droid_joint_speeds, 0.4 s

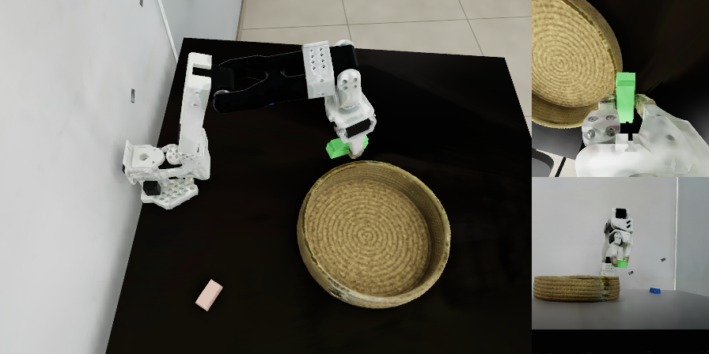R joints 1 17 -26 87 -69, 13 257 94, 0 20 -98, -95 -30 -6, 18. Camera 284 125 540, -46 2 -89, 5 100 -1

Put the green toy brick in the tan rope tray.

[0.47, 0.46, -0.38, -0.01, 0.02, 0.95]
